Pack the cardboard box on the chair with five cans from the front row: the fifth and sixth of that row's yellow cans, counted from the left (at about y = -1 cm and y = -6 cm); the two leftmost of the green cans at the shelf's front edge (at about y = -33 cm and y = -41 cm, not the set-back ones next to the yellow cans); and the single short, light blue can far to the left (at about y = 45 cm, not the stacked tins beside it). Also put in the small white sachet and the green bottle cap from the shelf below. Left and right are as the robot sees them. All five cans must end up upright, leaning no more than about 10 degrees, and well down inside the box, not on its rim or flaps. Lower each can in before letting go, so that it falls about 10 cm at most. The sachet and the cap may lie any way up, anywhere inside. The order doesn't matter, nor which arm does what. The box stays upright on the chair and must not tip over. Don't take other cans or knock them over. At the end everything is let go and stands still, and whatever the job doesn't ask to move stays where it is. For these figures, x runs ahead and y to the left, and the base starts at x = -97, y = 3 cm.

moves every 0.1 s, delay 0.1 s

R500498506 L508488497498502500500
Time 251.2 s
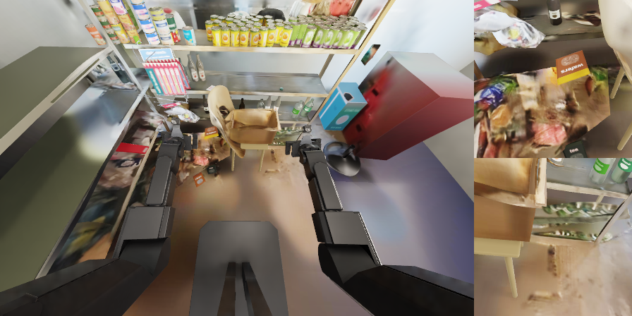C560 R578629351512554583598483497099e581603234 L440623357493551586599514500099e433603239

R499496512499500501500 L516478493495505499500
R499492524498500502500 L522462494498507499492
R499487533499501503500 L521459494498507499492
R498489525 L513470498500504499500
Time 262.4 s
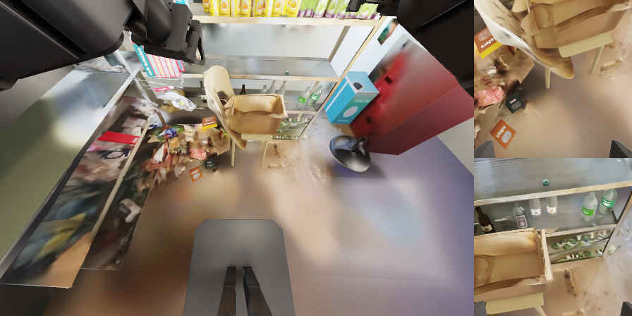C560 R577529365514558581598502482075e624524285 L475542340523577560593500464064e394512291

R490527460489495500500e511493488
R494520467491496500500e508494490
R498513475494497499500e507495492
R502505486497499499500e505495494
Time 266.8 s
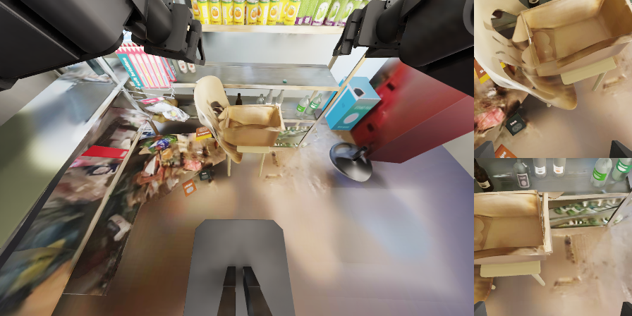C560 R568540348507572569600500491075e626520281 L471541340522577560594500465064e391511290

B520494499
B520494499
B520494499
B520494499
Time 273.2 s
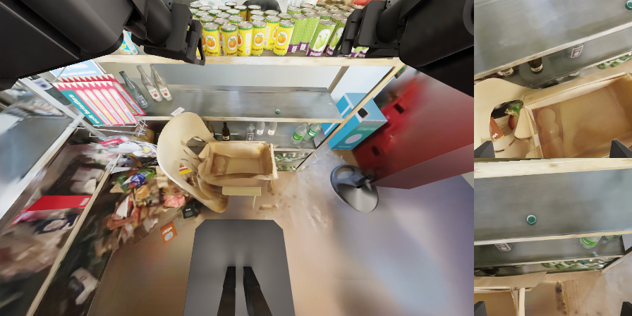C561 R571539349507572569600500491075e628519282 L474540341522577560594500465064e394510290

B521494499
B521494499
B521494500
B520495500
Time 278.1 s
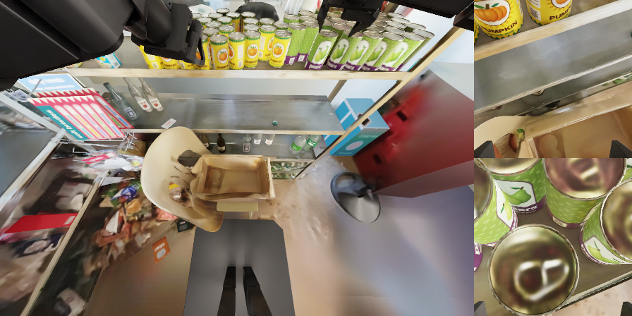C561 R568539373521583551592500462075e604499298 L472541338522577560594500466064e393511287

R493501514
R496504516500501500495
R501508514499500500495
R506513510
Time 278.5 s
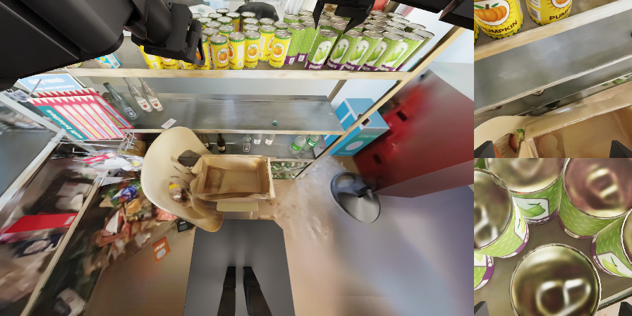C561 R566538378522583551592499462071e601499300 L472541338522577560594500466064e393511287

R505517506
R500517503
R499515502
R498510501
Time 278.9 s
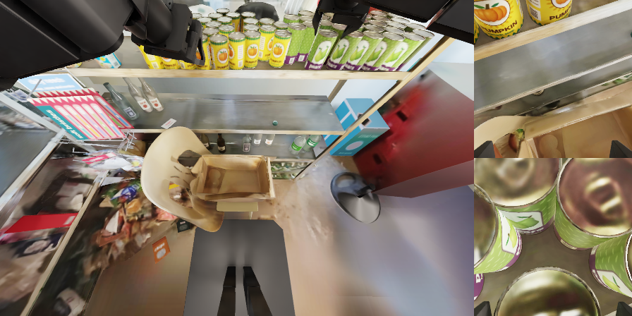C561 R568543381523583550592499461070e601501300 L472541338522577560594500466064e393511287

R498506500e500500500
R498503500e499498500
hold
R501498501
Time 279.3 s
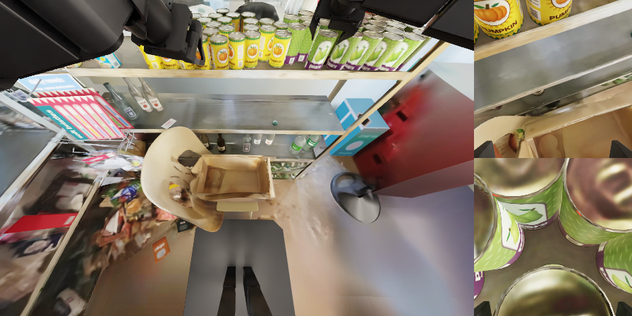C561 R567545381521585549592500461070e601502301 L472541338522577560594500466064e393511287

hold
R501499500501500500460
R501500500501500500460
R500501500500500500460
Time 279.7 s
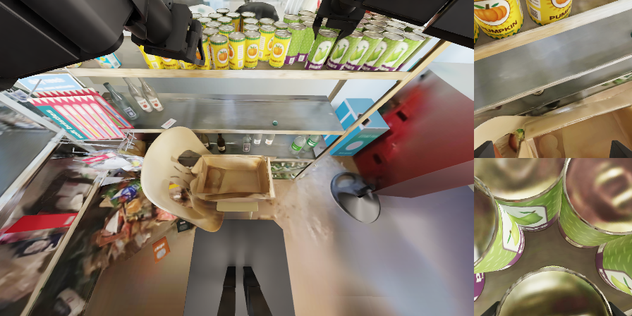C561 R568545381521584550592500461054e601502301 L472541338522577560594500466064e393511287

R501501500500500500460
R500501500500500500460
R500500500500500500460
R500492499
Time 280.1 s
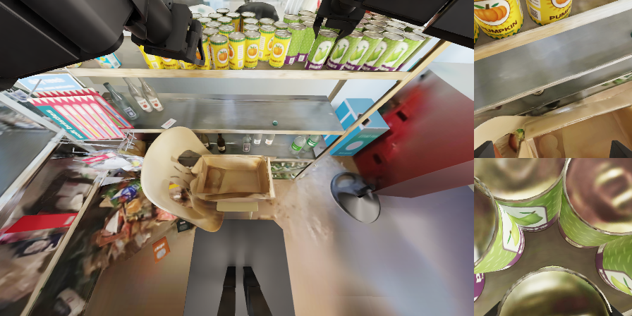C561 R568545381521584550592500461053e601502301 L472541338522577560594500466064e393511287

R500483498
R500475499
R500473500
R500485500
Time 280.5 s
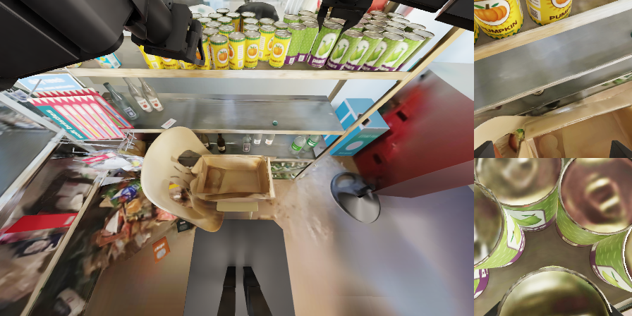C561 R568539380521584549592500461053e600498300 L472541338522577560594500466064e393511287

R500495501
hold
hold
R499501491500495500490 L505501502499502500500
R497501481500490500490 L511501505499504500500
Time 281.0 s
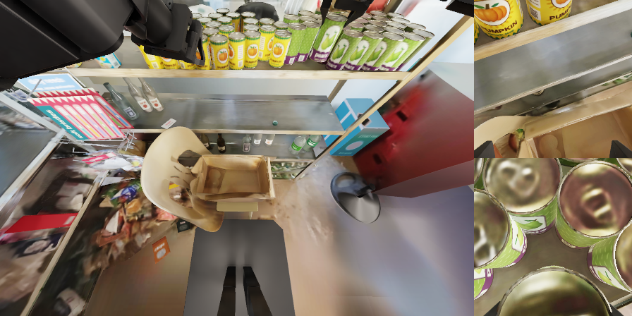C561 R567536380521584550592499462053e601496299 L472541338522577560594500465064e393511288

R496500468500484501490 L514501507499504500500
R499499463500482501490 L517500508498504500500
R497496462501481502490 L517499507498505500500
R493496462501480502490 L516498508499504500500
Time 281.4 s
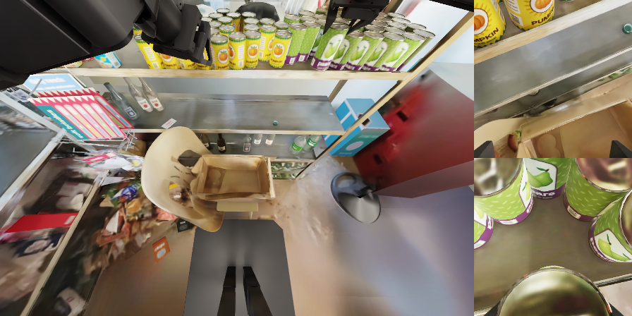C561 R566538369511585552598498482053e611497292 L477542340525578557591500459064e395511290

R492498462502481502490 L514497509499503500500
R493502462501482501490e527504474 L516498508499504500500
R488513468500487501490e516507485 L514498509499503500500
R486522475501493500490 L514498509499503500500e510493507
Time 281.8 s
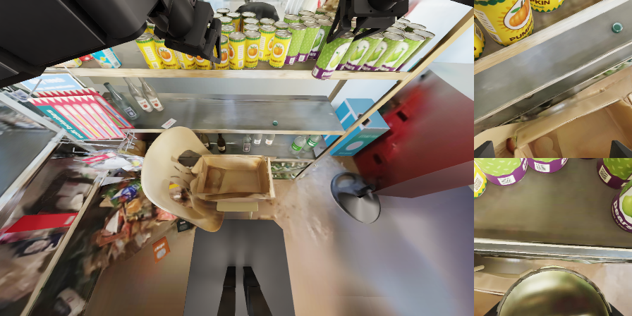C561 R563538356496584554600500507053e621499283 L482542342528579554589500454064e399511293

R482530482500496500490 L514497510499504500500e509493506
R481537484 L511497511500503501500
R481534488 L510501511499502500500
R478533488 L511501510499503500500
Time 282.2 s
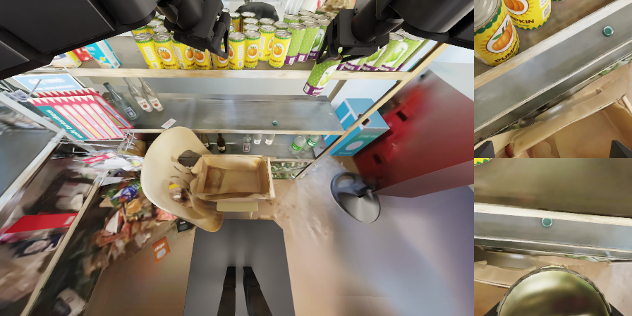C561 R559548350495584554600500509053e622504284 L487540345530580552586500450064e402509295

R477534486 L511501510
R478535486499499500490 L510501511499502500500
R478534487 L511501510499503500500
R477534487 L508500512
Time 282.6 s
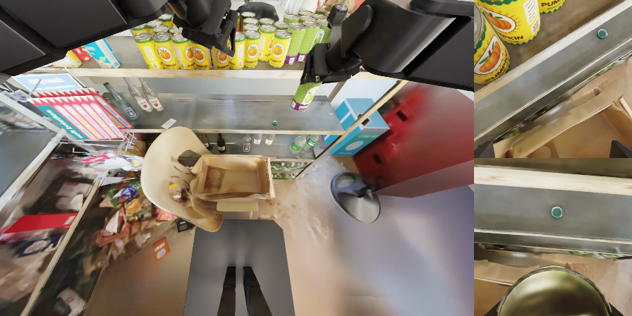C561 R552560346496584554600500508053e618511289 L490540349532580550584500446064e405509297

R478534487 L508500512499501500500
R479534487 L508500511499502500500
R478534487 L507499511
R479534486500499500490 L506499512499501500500
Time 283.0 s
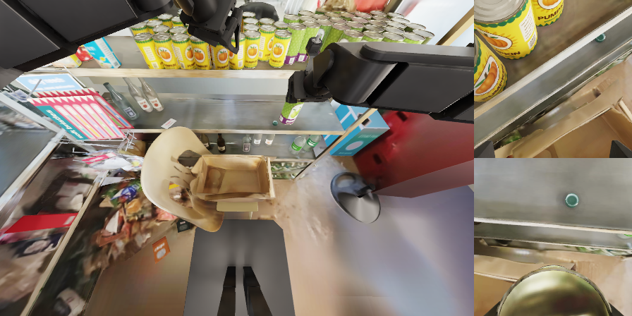C561 R545572343496584554600500508053e612520295 L493540352533581549583500444064e407509299

R479534486 L506499512
R477534485 L505499512
R478533486 L505499511
R480533487 L506499511500501500500
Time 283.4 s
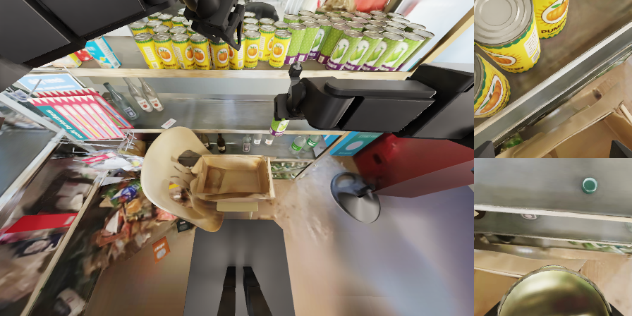C561 R538584339496583555600499508053e606531298 L494540356534581548582500443064e409509300

R481534488 L505500511
R482535489499501500490 L503500511
R482535490 L503500511
R481534490 L504500510
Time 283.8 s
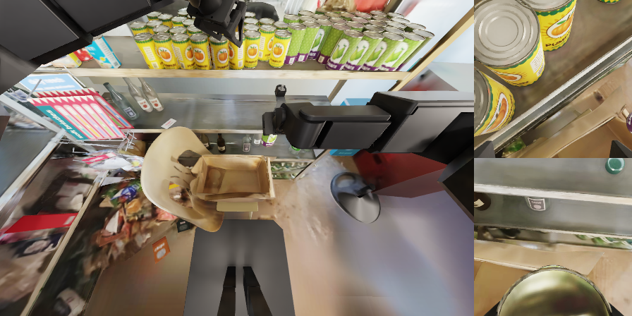C561 R531596334496584555600499509053e599543300 L495540360534581548582500442064e411509301

R482534490e482538495 L504500510
R483535489e482539492 L503500509
R484539487497502501490 L502501509499500500500
R485537489 L502501509
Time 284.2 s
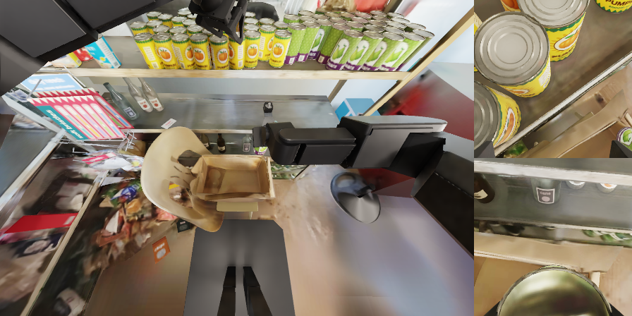C561 R524609331497584555600499508053e592556298 L495540364534581548581500442064e412509302

R487535494500502500490 L503500509
R489535496500503501490 L503500509
R491536497500504501490 L503500508
R493536497500504501490 L502501508
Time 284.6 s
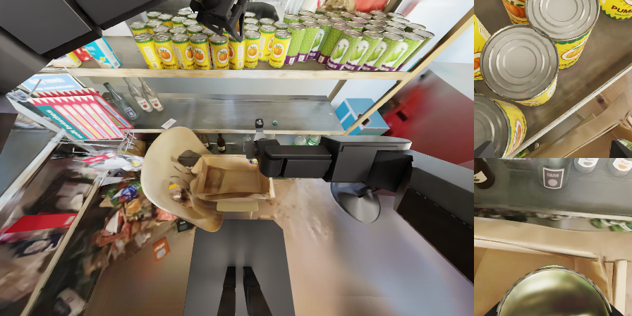C561 R520623328498584554600498507053e587567294 L495539367534581547581500442064e414509302

R495536498500504501490 L502501508
R498536499500505501490 L503500508
R500537500499505500490 L503500507
R500538501499505500490 L503500506
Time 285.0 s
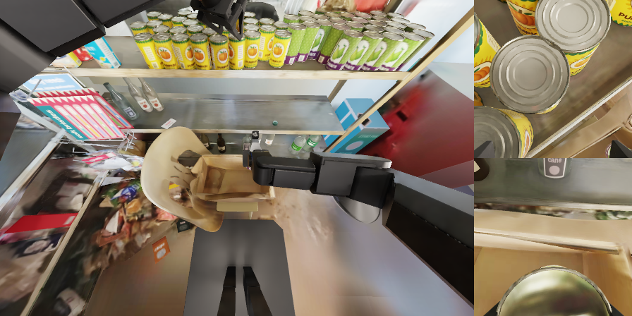C561 R518637326499584554600499504053e583578287 L495539369534581547581500442064e415508303

R500537502500505500490e490529475 L503501506
R502538500500505500490e490529473 L503501506
R502541496498506501490 L503500506
R503541497498506500490 L503500506
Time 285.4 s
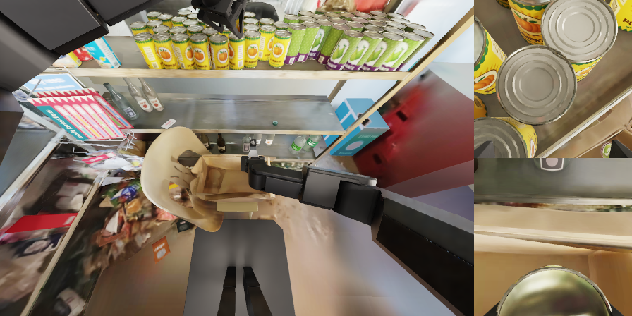C561 R518650327501583556600498500053e579587279 L495539371534581547581500442064e416508303

R502539499498506500490 L503500506
R502538498498505500490 L503501505
R502526496498504500490 L503501503
R504523496498504500490 L503501503
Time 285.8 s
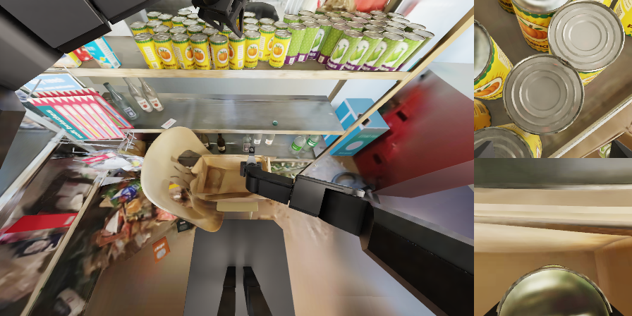C561 R518664327504583556600498496053e574593274 L495539373534581547582500442064e417508304

R501522499499503501490 L503500503
R499522497498503501490 L503500503
R500520495498503501490 L503500503
R501517496 L504500503
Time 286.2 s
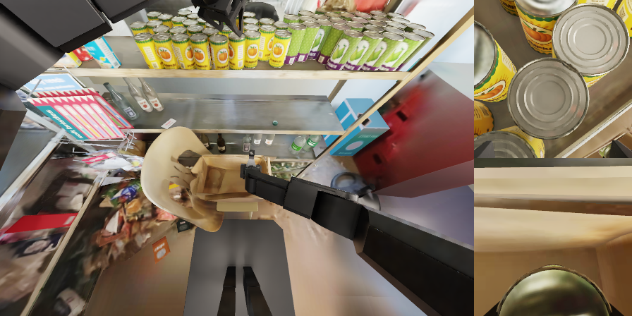C561 R518671328505583555600498494053e571595272 L495539374534581547582500442064e417508304

R501514497 L504501502
R500510496 L503501501
R499509496 L503500501
R497509496 L503501502
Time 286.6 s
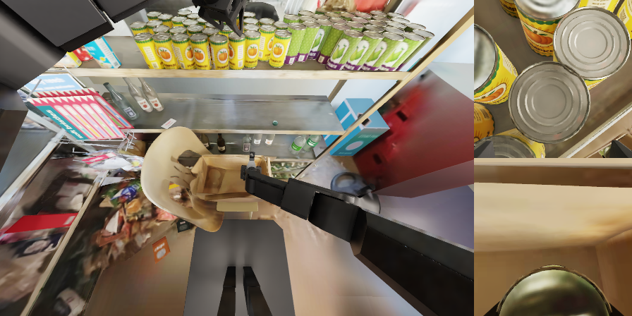C561 R519674328505583555600498494053e570596271 L495539375534581547582500442064e417508304

R497511496 L503500502
R498511495 L502501501
R499510495 L502501501
R499507495 L502501501
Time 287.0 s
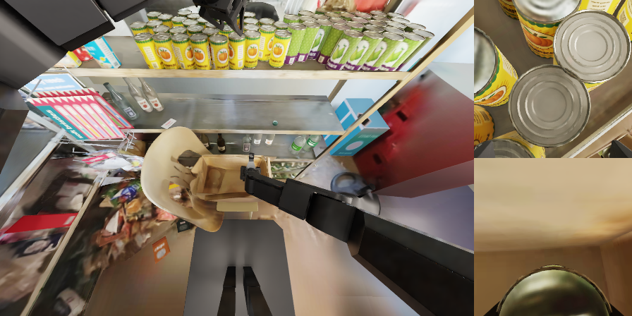C561 R519677328505583555600498494053e568596270 L495539375534581547582500442064e418508304

R498504496 L502501501
R497502496 L502500500
R497502496
R498502497
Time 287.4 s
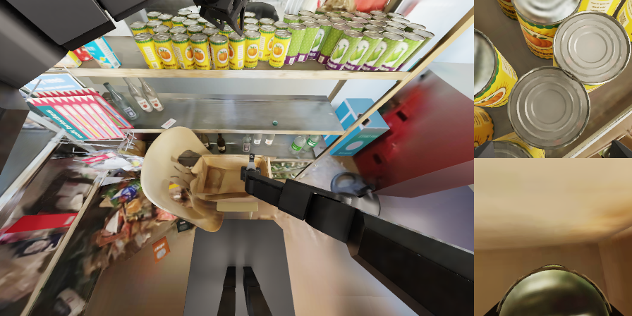C561 R519678327506584555600498493053e568597270 L496539375534581547582500442064e418508305

R498501498
hold
hold
R498500500
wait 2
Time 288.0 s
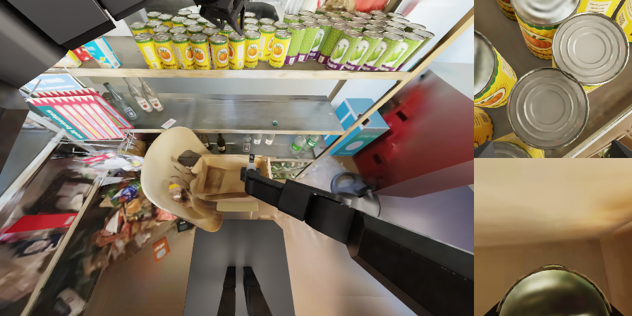C561 R519678327505584554600498492053e568597270 L496539375534581547581499442064e418508305

hold
hold
hold
R500501500500500500520 L504506507500503500500
R500501500500500500520 L508510514500505500500
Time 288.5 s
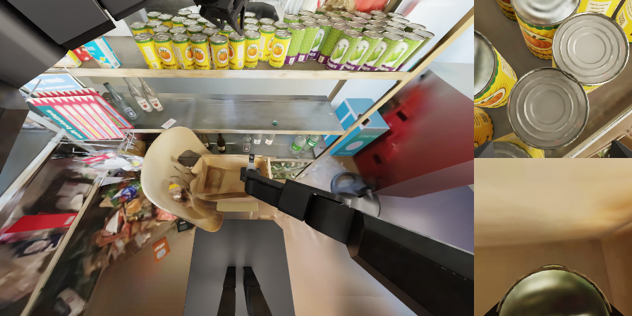C561 R519678327505584554600499492053e568597270 L496539376535581547581500441064e419508305

R500501500500500500518 L507516516498503501500
R501502500 L505520514497502502500
R502489499 L502521510496501502500
R502475500 L501523507495499502500
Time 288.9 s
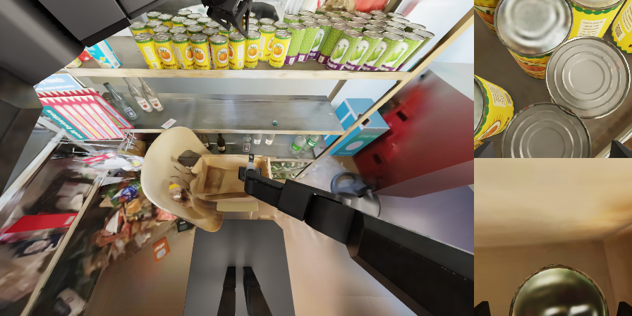C561 R518677327506584554600499492071e568597270 L500541381536582544576501436064e424508307

R497462503502497501500 L499519503496499501500
R505460506503496499500 L499515500
R506460508504497498500 L499511499
R502460506503495499500 L499511499
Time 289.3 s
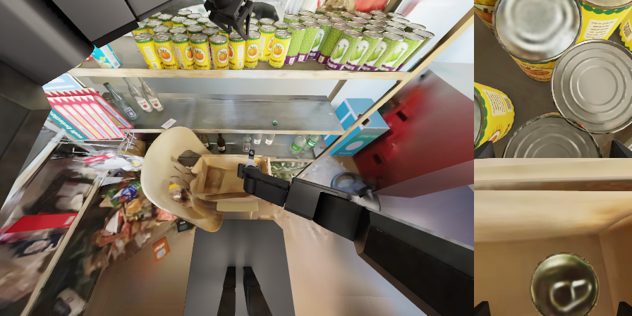C561 R517665325505585552600500491071e573594272 L500544382535583543577501436064e426508308

R499460504502493500500 L499511499
R504460506504494499500 L499509499
R506461506504494498500 L499505500
R503462503502493499500
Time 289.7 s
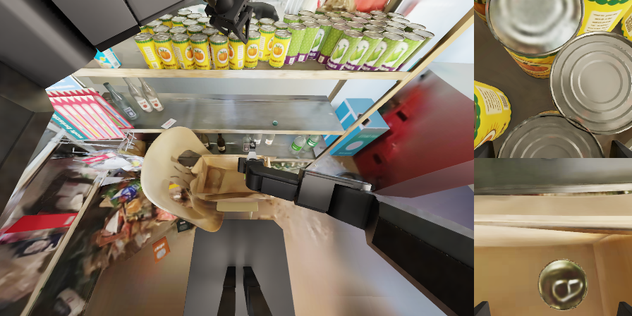C561 R516650326502585553600501496071e578588278 L500546382535584542577500436064e426509308

R503463504503492499500
R504467506503493499500
R506472503502494498500
R506484502502497498500e508492505
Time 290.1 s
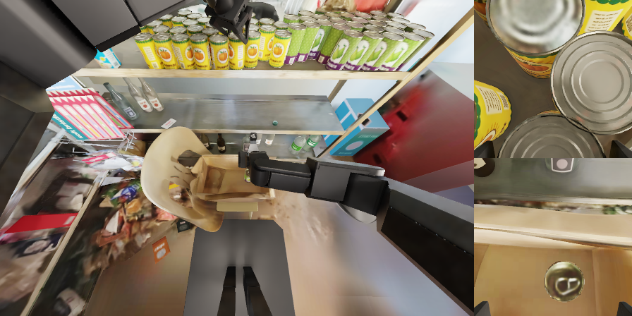C561 R516637326497585553600501504071e582581285 L500546382535584541577500436064e426509308

R506494503502498498500e505500499 L499501500500500500460
R507504500 L500500500500500500460
R508505500 L500500500500500500460
R508503502 L500500500500500500460
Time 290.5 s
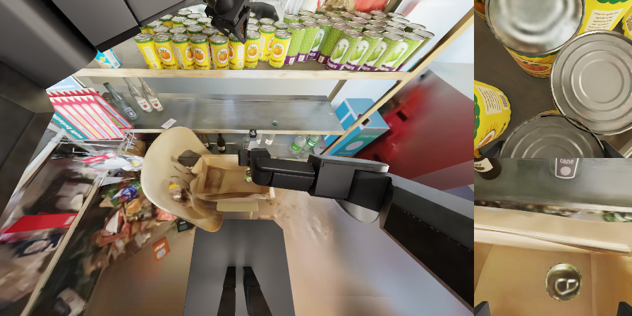C561 R515633326495584554600500508071e583579286 L500546382535584541577500436051e426509308

R508503503 L500501500500500500460
R507503502 L500493499
R504503501 L500487498
R502502500 L501487499
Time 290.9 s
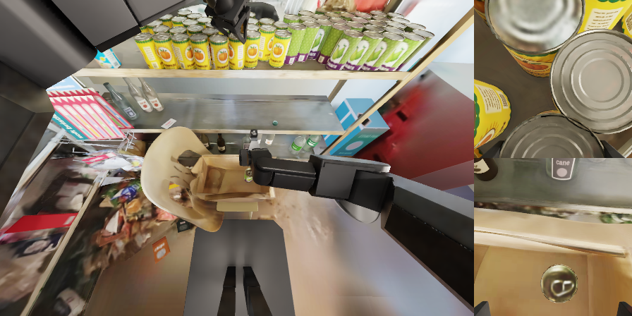C561 R516633327496584555600500507071e584579286 L500546382535584541577499436051e426509308

R502502500 L503486497
R501502500 L503483495
R501502500 L505481494
R501502500 L507481494503502500490
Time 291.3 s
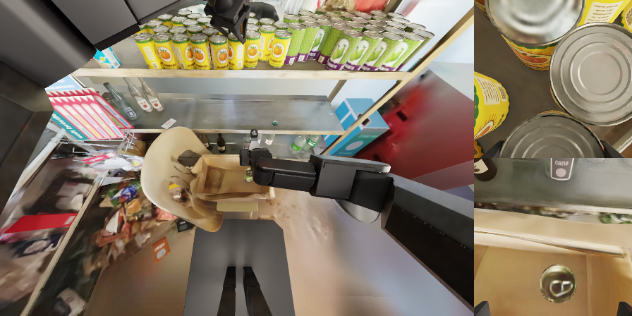C561 R517633327497584555600499507071e584579286 L500546380534586539578498437051e426509308

Re500506495 L505480495503501500490
Re500506495 L505481495503501499490
R500503499 L506481494503502499490
L505481493503501499490
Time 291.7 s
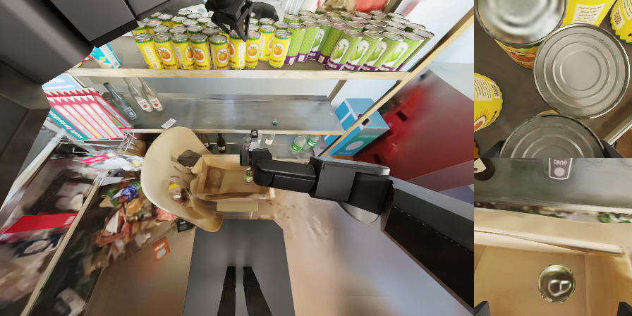C561 R517634326497584554600499507071e584580285 L501544379534586539577499436051e426508308

L503482496503501499490
L502483498503501499490
L500485500
R499499502 L501486500
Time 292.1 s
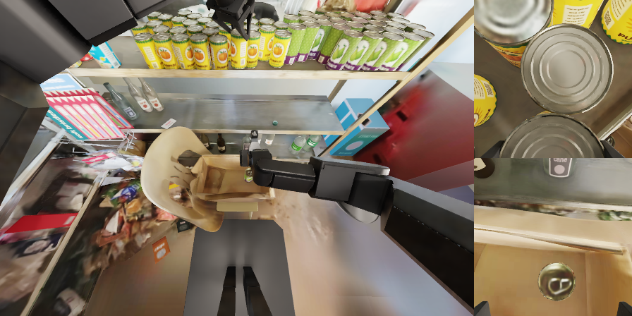C561 R517634326497584554600499507071e584580285 L502543377534585539577499436051e426507308

L501485500503501499490
L501486499
L500488500
L500495500
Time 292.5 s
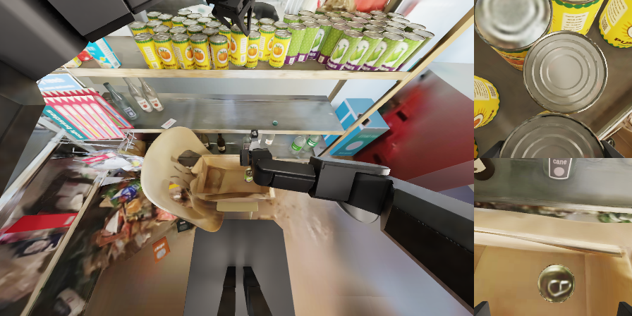C561 R517634327497584554600499507071e584580285 L502540377534585541577500436051e426506307

hold
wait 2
R510489502501497500500 L506500494
R519478505502494500500 L512500489
R520478506503495500500 L512501488
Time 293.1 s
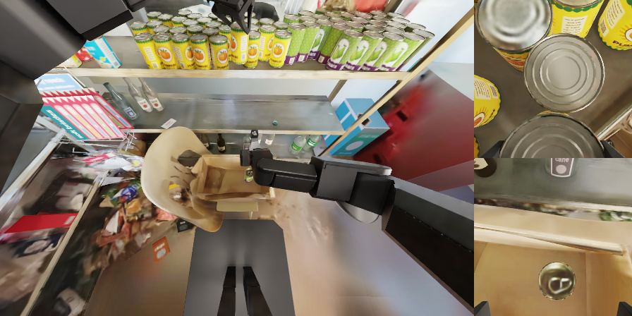C561 R518632327495584554600499509071e586579285 L502539377534584542578500437051e425506307

R519476506502495500500 L512501484
R516476501501492501500 L511501480
R518469504502491501500 L514501477
R527471505501493500500 L508501475
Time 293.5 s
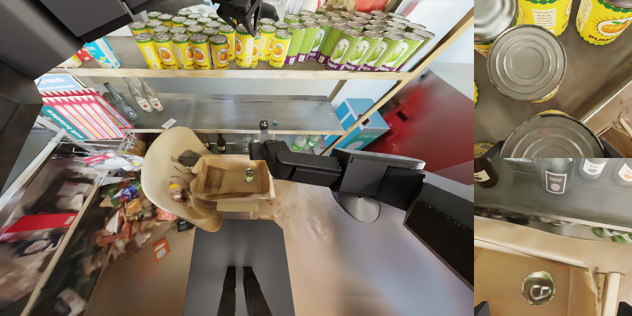C561 R526622330491582556598499518071e597571286 L506539371535584542578499437051e425506307

R523471503501492501500e534477492 L503502473
R520473502501493501500e530480490 L501501474
R522471505502494501500 L503503473
R521468506503493501500 L504505472
